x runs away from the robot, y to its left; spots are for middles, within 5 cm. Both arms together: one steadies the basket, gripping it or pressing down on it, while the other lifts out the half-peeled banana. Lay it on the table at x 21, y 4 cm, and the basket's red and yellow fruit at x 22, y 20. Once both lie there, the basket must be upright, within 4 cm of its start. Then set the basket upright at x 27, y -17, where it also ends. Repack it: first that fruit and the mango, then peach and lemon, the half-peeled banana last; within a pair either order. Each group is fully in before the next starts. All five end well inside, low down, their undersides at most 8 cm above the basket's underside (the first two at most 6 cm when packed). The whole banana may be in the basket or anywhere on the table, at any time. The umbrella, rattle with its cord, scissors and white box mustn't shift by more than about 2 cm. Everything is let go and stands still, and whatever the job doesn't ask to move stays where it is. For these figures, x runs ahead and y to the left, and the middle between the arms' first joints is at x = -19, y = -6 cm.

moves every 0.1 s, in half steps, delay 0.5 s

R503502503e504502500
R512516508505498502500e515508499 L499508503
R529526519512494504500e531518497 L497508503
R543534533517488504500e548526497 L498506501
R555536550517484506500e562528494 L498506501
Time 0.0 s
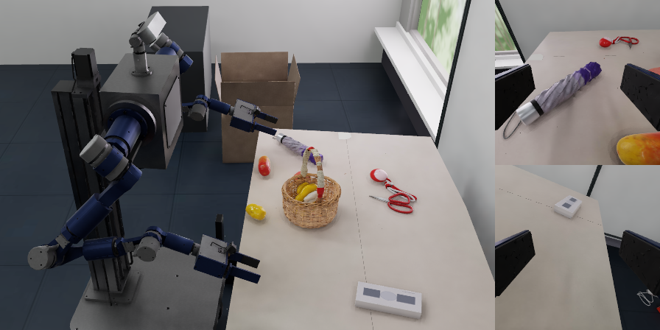C534 R506785544593534487499467405086e364771548 L530783744594533490489500401086e387773761

R569536568522480507500e578532492 L498506501
R578528588523472504500e591530491 L498504501
R584522607523466504500e603526490
R584508624521462505500e613520489
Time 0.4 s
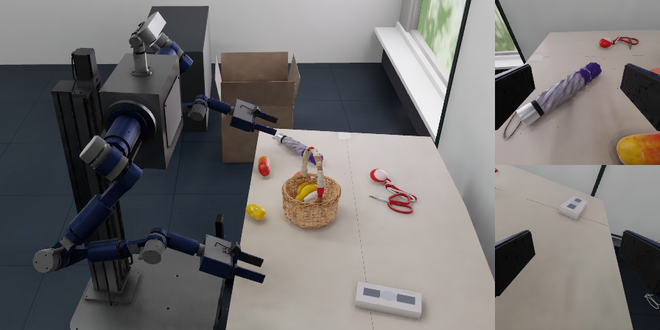C534 R512789549593536494504473404086e370774547 L530783744594533490489500401086e387773761

R577494635518458502500e619510487
R574478643516452498500e625500484
R564470645514450497500e629488485
R553460638509450495500e630476482
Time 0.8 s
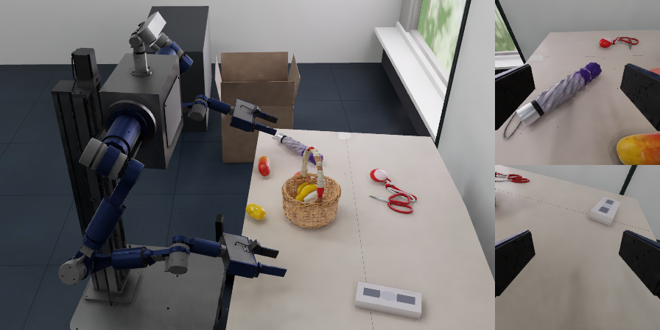C534 R528795567590538519524489404086e389779545 L530783744594533490489500401086e387773761

R540454628504450494500e628464483
R531452608502452493500e620454484
R525452589498456490500e611444483
R523452566496462489500e601436483
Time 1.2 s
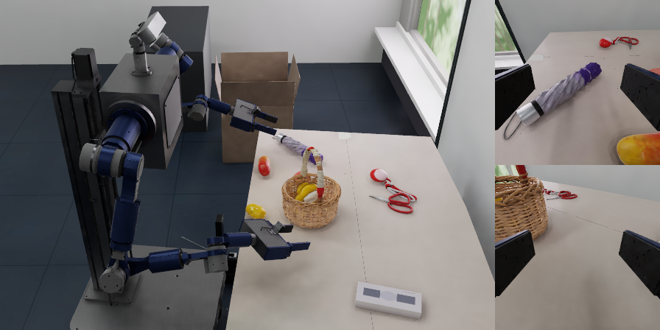C534 R542792593580535548552498415086e411781543 L530783744594533490489500401086e387773761

R523454549494466490500e594430483
R522458530494472490500e580430486
R524456517493478488500e568430487
R526460501491482488500e556434489
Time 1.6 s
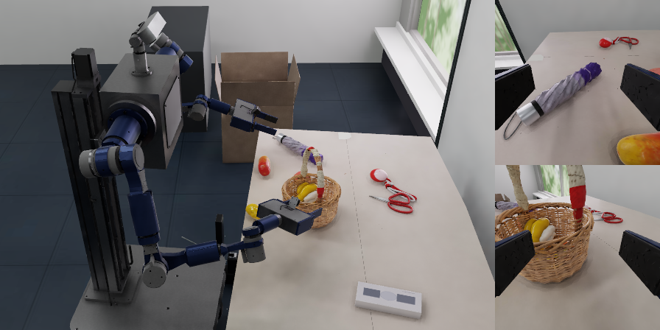C534 R551781621556529577582494443086e440771539 L530783744594533490489500401086e387773761

R525468493493486492500e546440491
R522472491495492493500e534452493
R516480492495494493500e521464494
R510490492e512480498
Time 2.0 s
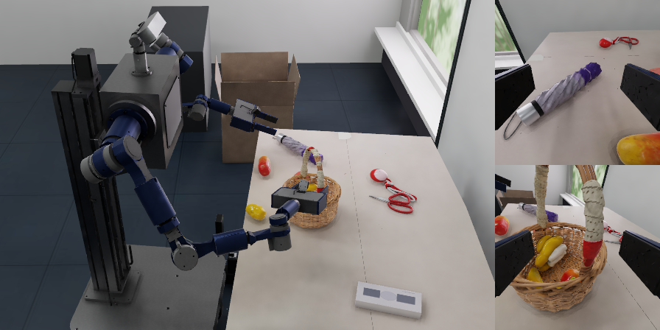C534 R556772629541529586591484462086e458757536 L530783744594533490489500401086e387773761

R503498497e504494499
hold
R499504498
hold
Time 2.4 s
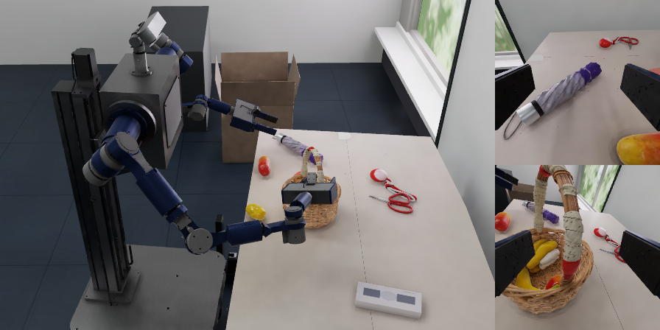C534 R560765628536531588592476471086e465747534 L530783744594533490489500401086e387773761

R498504501
hold
hold
hold
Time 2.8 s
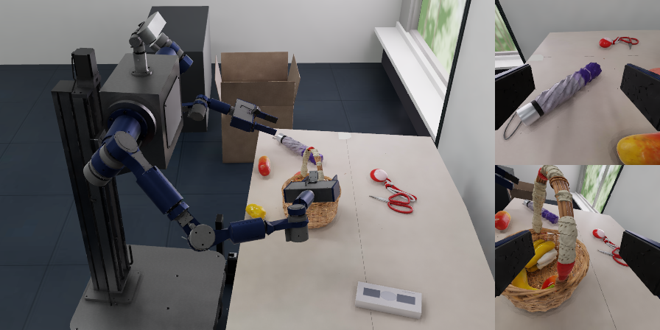C534 R561765627536531588593476471086e467745534 L530783744594533490489500401086e387773761

R492508514501500502467
R486514525501502504467
R495516532501502502488
R509514535
R506506521500498500460
R500500506501498502460
R500500500500500500468
R500500500500500500480
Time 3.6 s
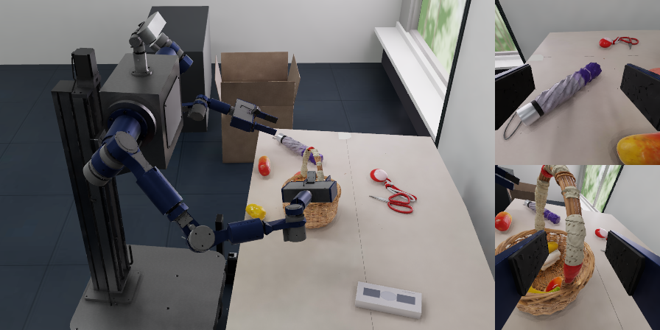C534 R559767631536531588593477470056e466746535 L530783744594533490489500401086e387773761

R500500500500500500485
R500500500500500500485
R500502500500500500485
R496496500500510500490
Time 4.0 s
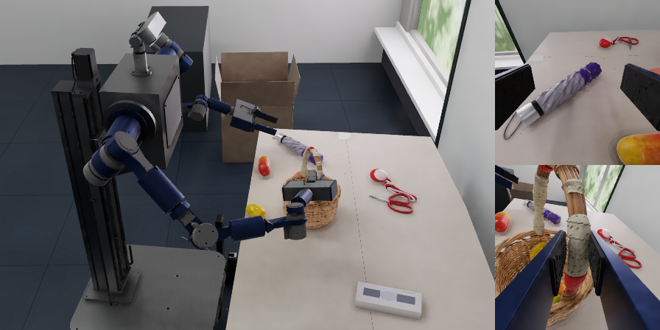C534 R560768634535531588593478471016e467746537 L530783744594533490489500401086e387773761

R491492499500518500490
R486496497500526500490
R483500496500532500490 Le503498514
R481502496500532500490 L503494480501510504500e522504545
R482502498499532498490 L505488457505518509500
R484504502497524499490 L506484444506524510500
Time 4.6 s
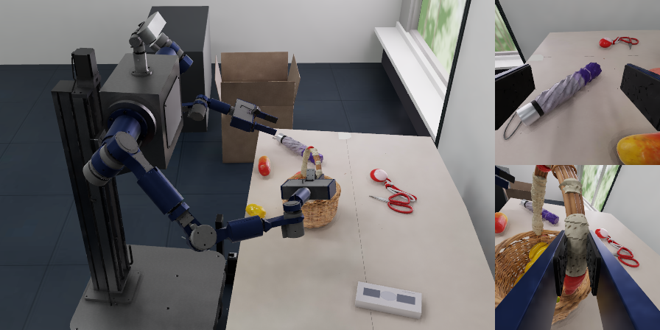C534 R559768634541532586591478465016e465747534 L530783744594533490489500401086e388773762

R489498500497518497490 L504488466504516505500
R489494500499524496490e468570527 L503486463505516507500
R487500499499532496490e449610558 L505484445507524512500
R482500505500534500490 L509476434506528510500e626492600
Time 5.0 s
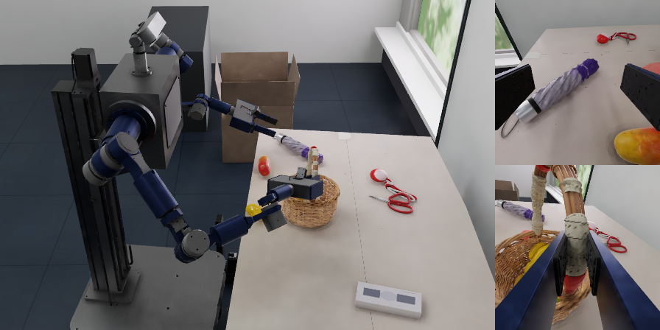C534 R556768634560532573580480443016e460747526 L530783740591538484483502402086e391774767

R481504507500534500490 L508478437506526510500e657448643
R481504507502534499490 L507478440511528511500
R484498508503534501490 L507478440512530510500
R483502511501532502490 L508478437507528512500
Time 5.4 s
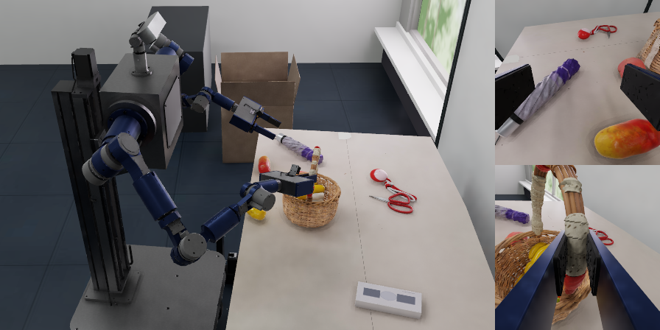C534 R553768634573532560567478429016e455753530 L531781730585545472467504406086e407773781

R485502510500530500490 L509478441509526512500
R485502512502530499490 L509480439509524512500
R487506511503522501490e455518590 L511480440508522514500
R490508508503516501490 L511480440508522516500
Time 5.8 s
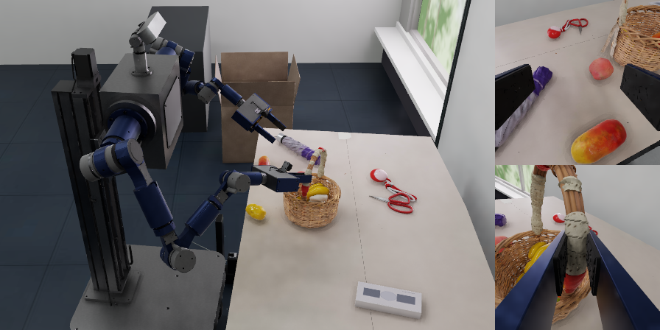C534 R550768635586532539547477415016e445770549 L532776715573554457447505415086e437765800

R502496510505500502537 L516482440511518517500
R510486515508482503537 L515486439512514519500
R519476516510474505521 L519490437515510522500
R522472519511470506500 L522498440518504525500
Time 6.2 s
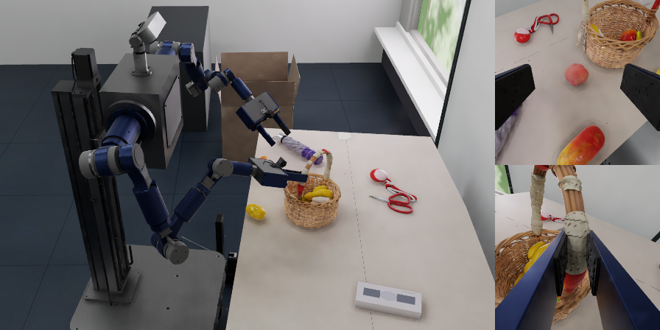C534 R547768637593531520528478407016e438777568 L533773701557564448431503428086e463756800

R523470521513468506500 L522504446518494525500e574476386
R522472519513468506500 L523510455520486524500e555486381
R520472520513468506500 L525516454519482523493
R520474518513472506500 L527520453518480519493
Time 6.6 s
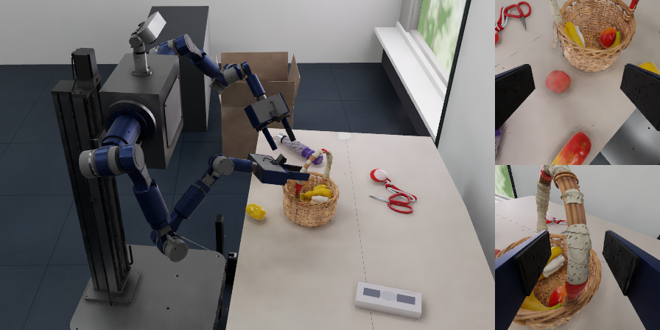C534 R549765640590532530537484408052e441775567 L535772688539577449422498437086e485747787

R512482510508484503500 L518512474511486511500
R508490503503492503500 L517508476506488504482e499512441
R504494505503492503500 L519514476505484502482e493520436
R506494504503492501500 L513516473505486502493
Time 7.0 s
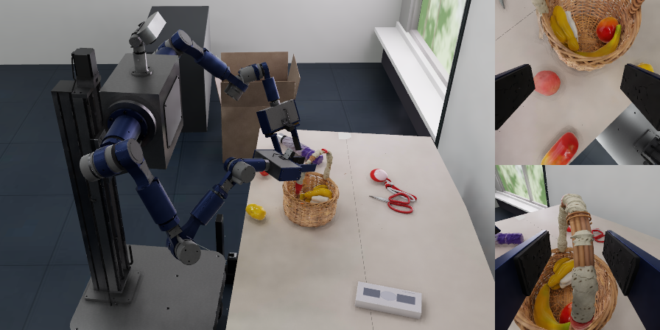C534 R553759645578532554559494419052e452768553 L540775677526589463428493431083e499741766

R505496502503494501500 L514512482505488502500
R503498501 L512506491503490501500
R502500499501500502460 L510504494502492499487e490514474
R500500500500500500460 L510506494502492499488e489518470
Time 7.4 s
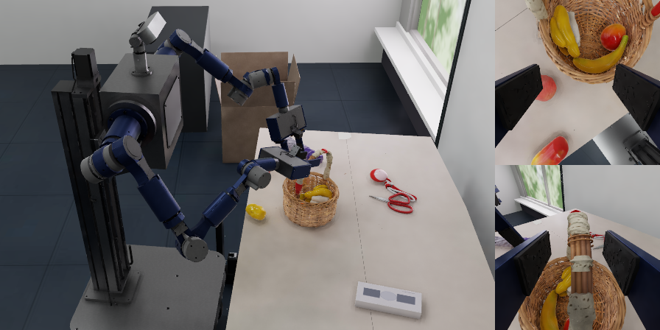C534 R555756647571531563567498425052e458761546 L544776670524593471435493424065e502739751

R500500500500500500471 L508508493502492499495
R500500500500500500482 L507508497502494499500
R500500500500500500482 L508506499500494500500
R500500500500500500482 L509504496502492499500
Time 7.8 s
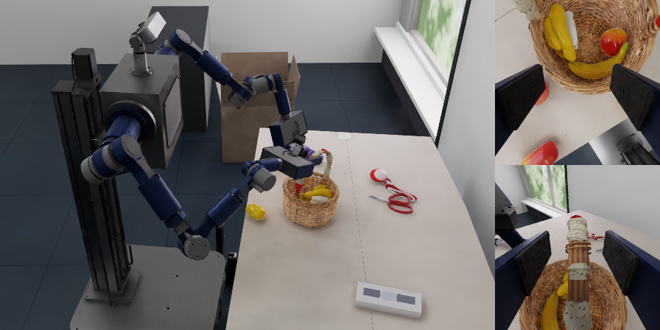C534 R556756647569531565569499427029e460759545 L546778666525593475439495421057e502740744

L509504496502492499500e491510478
L508504499e490514480
L505504502
L504502505
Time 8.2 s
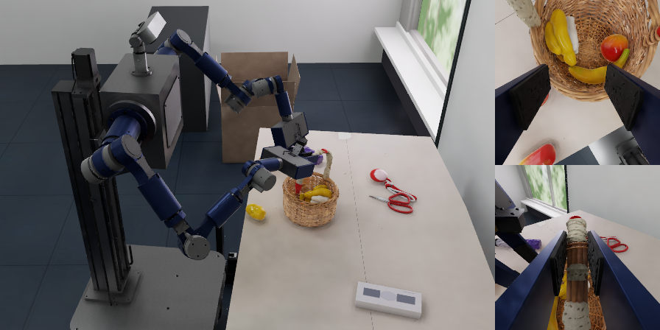C534 R556756647569531565569500427019e460759545 L546779664525594476441495419053e500742739

L504502505
L505502507
L503502503
hold
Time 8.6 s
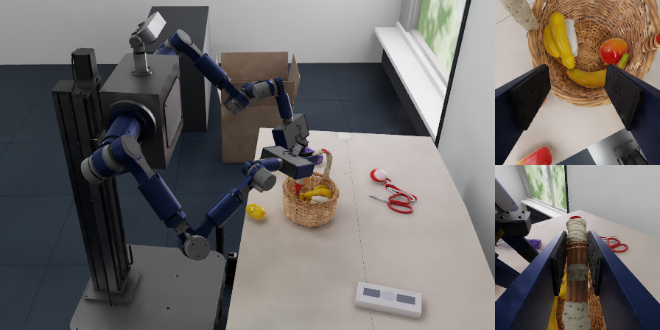C534 R556756647569531565569500427019e460759545 L547780663526594477443495418053e499743736

hold
hold
hold
L503522492504494500491
L509544484508490499491
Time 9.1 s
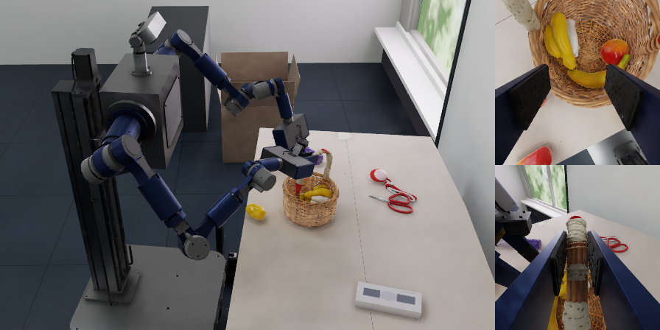C534 R556756647569531565569500427019e460759545 L547780663526594477444496417053e499743735

L511556483513490499493
L513558489516488498495
L512554493516488498500e476512443
L513552495516488498500e471512440
L510546498512488498500
L509536501505488496500
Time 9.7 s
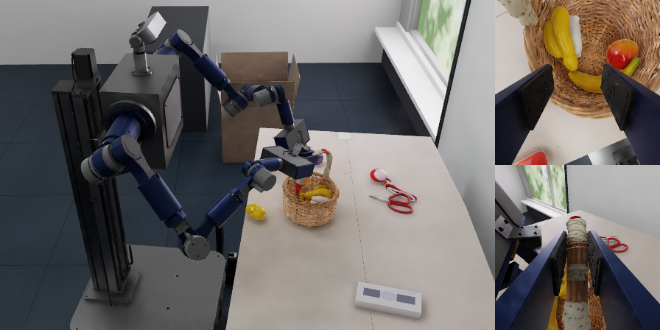C534 R556756647569531565569500427019e460759545 L550788662528595485449501414044e498744731

L510536503501488497500
L508536503499488498500e478522483
L508532503501488497500e476522481
L507534502501488497500
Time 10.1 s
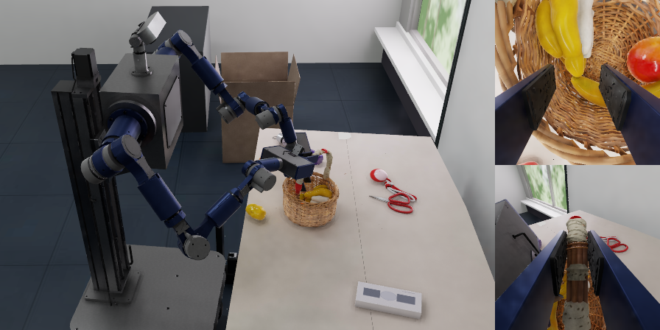C534 R556756647569531565569500427019e460759545 L553799661530595498458511410042e494745722

L504520500499494498460
L500504500500500500460
L500500500500500500480
L500500500500500500480
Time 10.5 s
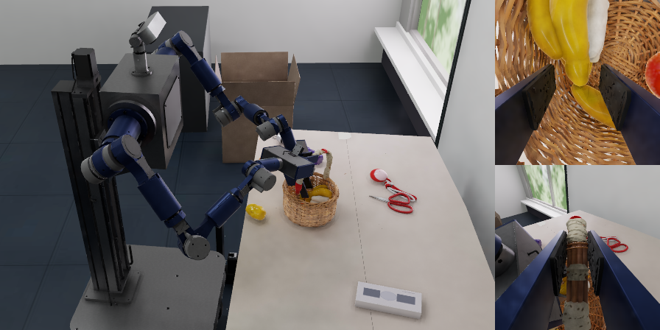C534 R556756647569531565569500427019e460759545 L555806662532595502467513407042e491748719

L500500500500500500480
L497488497499508503490
L492476497496516506490
L491466493494524507490
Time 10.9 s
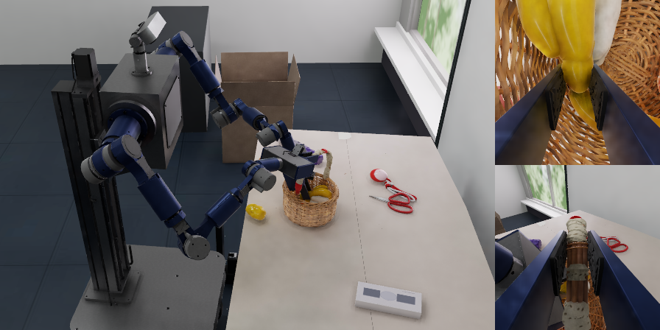C534 R556756647569531565569500427019e460759545 L555809662533594503469514406021e490749718

L490460495495528508490
L484446498493530509490e509494514
L479436502493530509490e509492514
L474428510494522507490
L470420518494518507490
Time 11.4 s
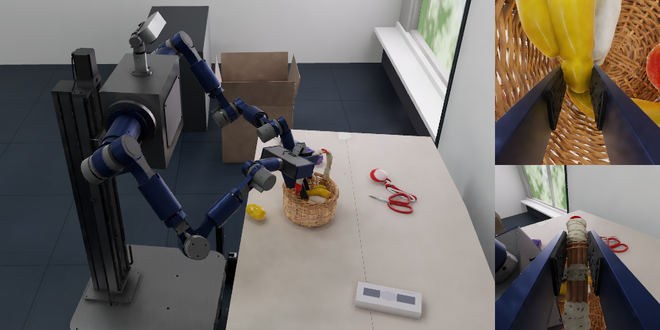C534 R556756647569531565569500427019e460759545 L553805660529596497458510410021e491749720

L476438516496514506490
L483458513499510503490
L493478505
L498494501
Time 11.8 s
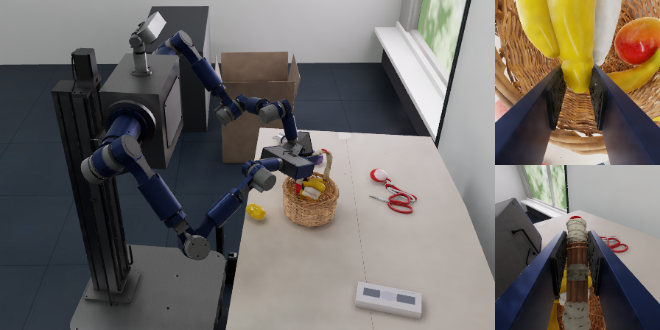C534 R556756647569531565569500427019e460759545 L548792661521597487440502420021e493747723

hold
hold
L489492517499510498490
L478482532499520498490
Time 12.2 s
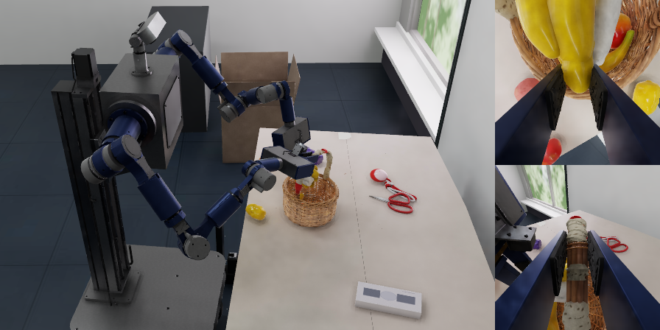C534 R556756647569531565569500427019e460759545 L544782663518597484434500425021e495745725

L471480543501526497490
L468480546500532496490
L469490542500534496490
L470498535499534498490
L476504526499536498490
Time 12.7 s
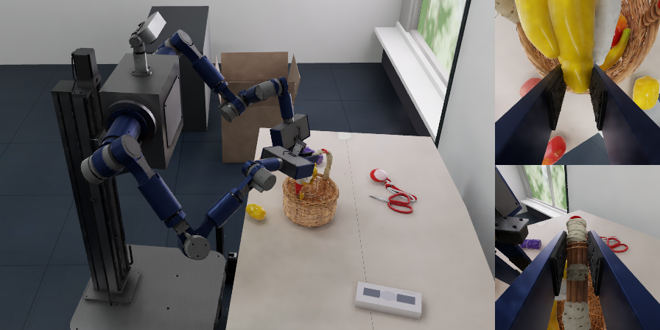C534 R556756647569531565569500427019e460759545 L542779666518597482428500431021e496746728

L477508524499536498490
L477512519499534498490
L479516517499534498490
L478528515499536496490
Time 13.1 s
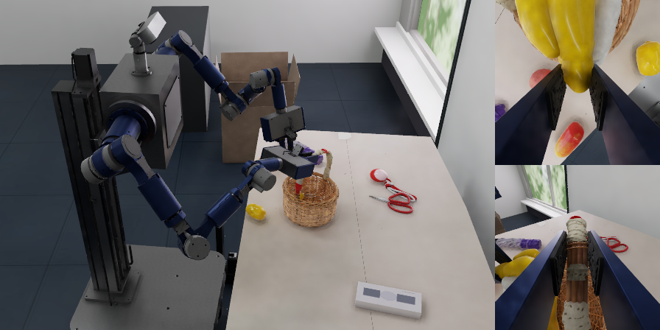C534 R556756647569531565569500427019e460759545 L536776675515596478413503451021e496748737

L476536511498536494490
L479548508498528494490
L480560503500524494490
L483564500500518494490
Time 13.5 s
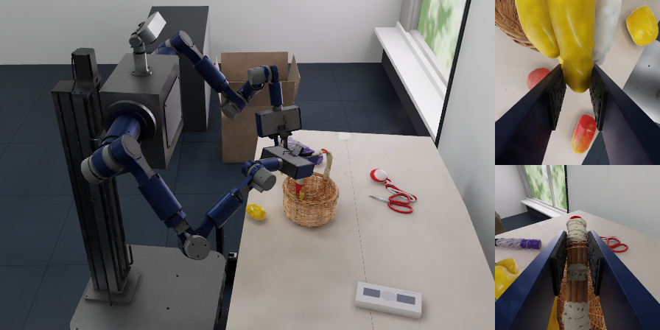C534 R556756647569531565569500427019e460759545 L531779679510596474403504477021e495751745

L484568498500514494490
L489558498500510494490
L491550499499508496490
L494546500
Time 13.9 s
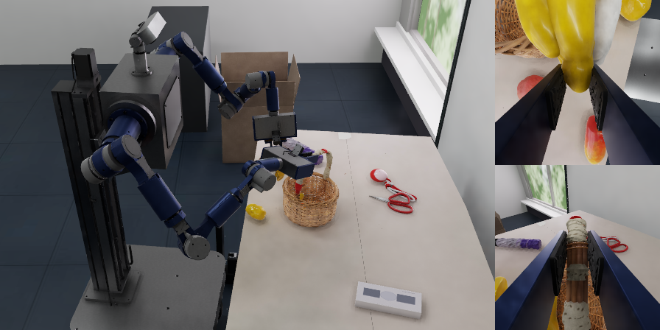C534 R556756647569531565569500427019e460759545 L527788680508595471400509500021e491756752

L496542500499502498490
L498538501
L498538501e480518497
L500520500500500500523e486512492
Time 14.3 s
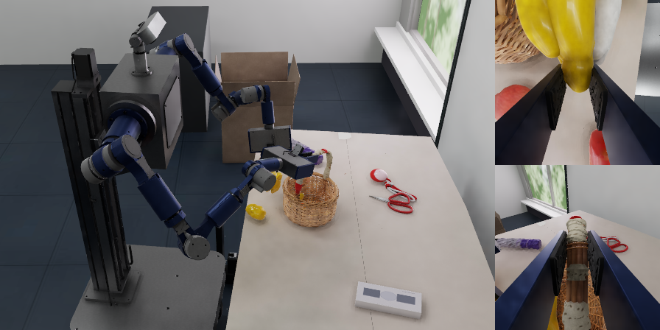C534 R556756647569531565569500427019e460759545 L524801680510594469401513508021e485762757

L498506501501500502523
L500500500500500500512
hold
hold
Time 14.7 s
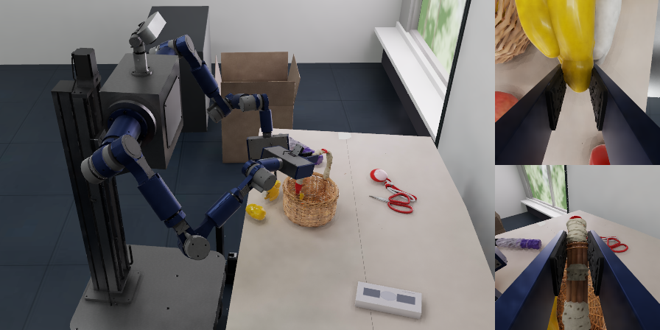C534 R556756647569531565569500427019e460759545 L524810680511595469401514510021e482765759

hold
L497472510
L494442519
L497420514499490503500
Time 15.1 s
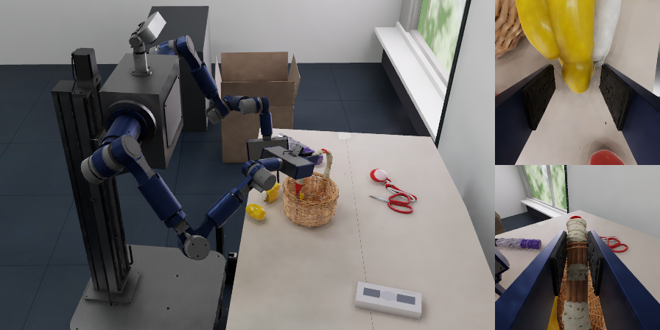C534 R556756647569531565569500427019e460759545 L524810680510595469401514509043e481766758

L504408509497478508500
L508414499493472509500
L512428491492468507500
L511442485492466507500
L514454480493468505500
L515468477493466503500
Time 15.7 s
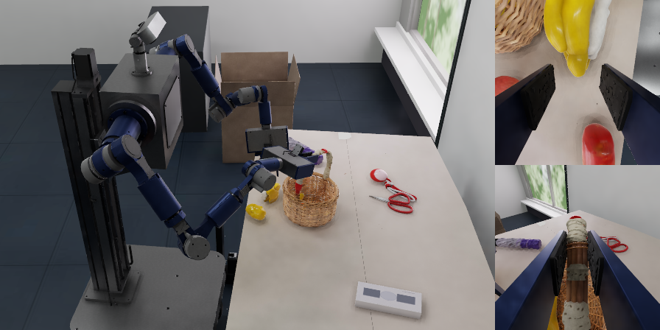C534 R556756647569531565569500427019e460759545 L523795683510595469401510501043e484763757

L515478477493466503500
L518486474493466503500
L520490469492466501500
L529496463494466500507
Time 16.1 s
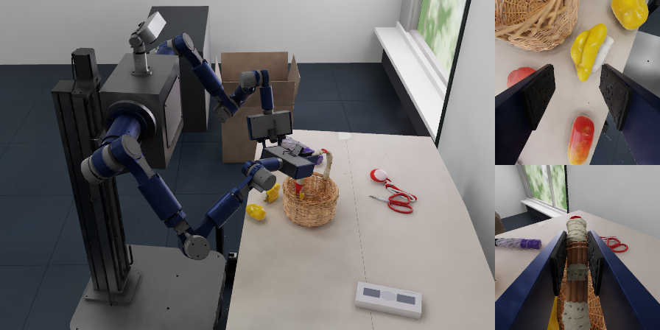C534 R556756647569531565569500427019e460759545 L525783681513593467403504475043e488760750

L537498458494468502507
L523500472496484501500
L519502478497492499510
L525502476497490499510
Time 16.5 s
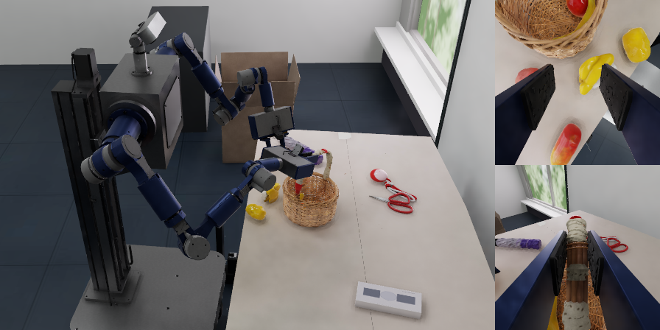C534 R556756647569531565569500427019e460759545 L530778675521591465413501450043e488760743

L523502476496490501500
L519502482498492501500
L515502484498494501507
L512500487498496501507
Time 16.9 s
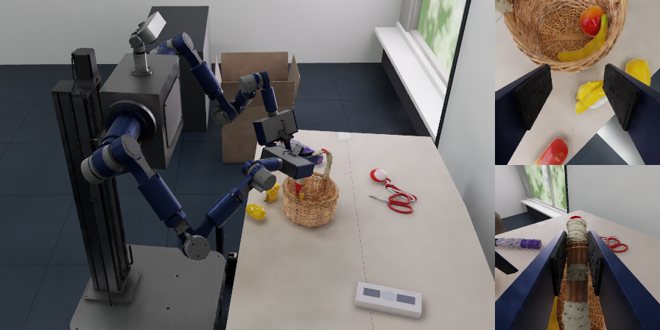C534 R556756647569531565569500427019e460759545 L535779669525591466422498437057e488759736

L511500489
L510500492499496498500
L508500493
L508502493498498501500
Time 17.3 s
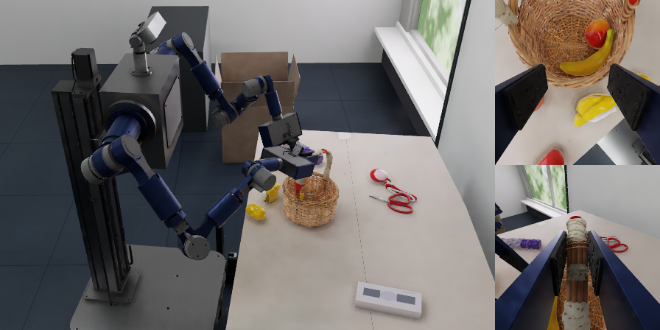C534 R556756647569531565569500427019e460759545 L539780664526590466426497433064e488758734

L507502491498496501500
L506502493
hold
hold
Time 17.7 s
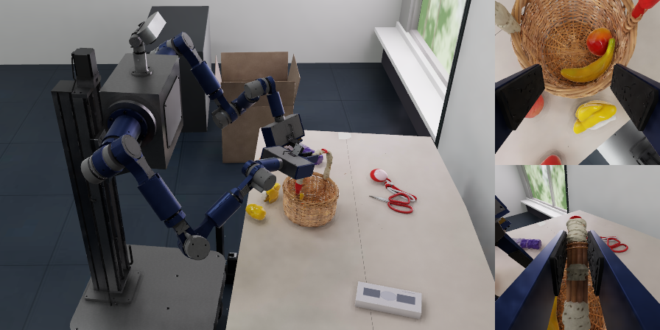C534 R556756647569531565569500427019e460759545 L541780663528590466427497431066e488757732

hold
hold
L507514485494502500500
L516528468488502502500
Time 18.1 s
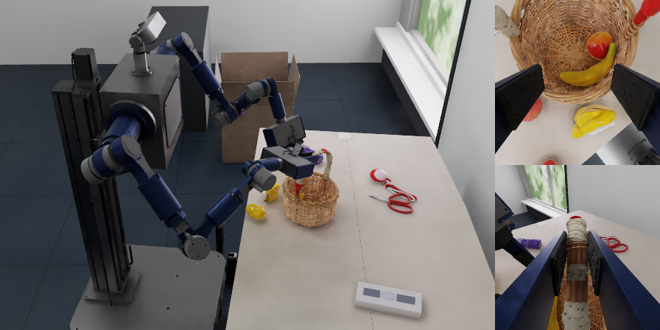C534 R556756647569531565569500427019e460759545 L543780661528590466429496430066e488757731

L521536464486502503500
L520538462485502501500
L521538460485502501500
L521532460488502502500
L512520476494502502500
L511512479496502500500
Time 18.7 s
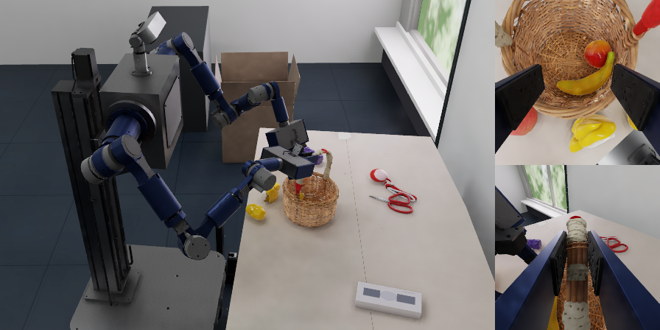C534 R556756647569531565569499427019e460759545 L546783657528588461428492431066e487758731

L514514475494502500500
L513514478
L510510481496502501500
L505504490
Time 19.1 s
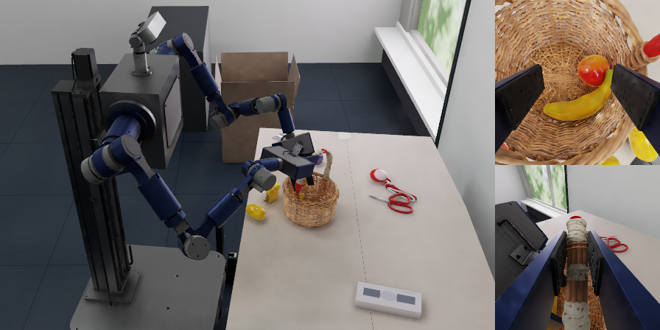C534 R556756647569531565569499427019e460759545 L550791649525584453427485434066e485760730

L505504492
L506506489
L505506490497502499500
L505504492
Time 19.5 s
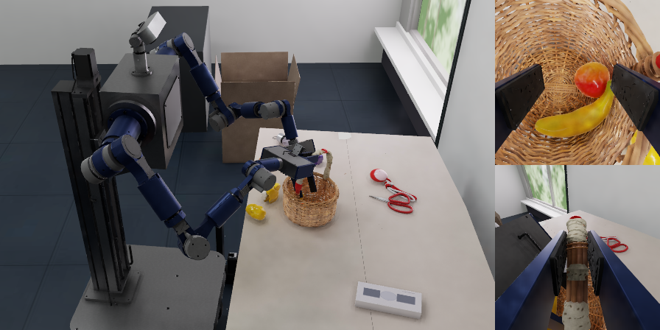C534 R556756647569531565569499427019e460759545 L552794644524583449426482435066e485759729

L505504492
L505506492498500501500
L504504494
hold
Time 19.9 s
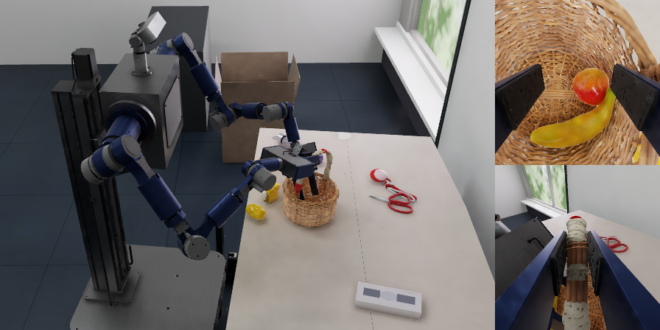C534 R556756647569531565569499427019e460759545 L554795642524582448425481436066e486758727

hold
hold
hold
L500516494500504500500
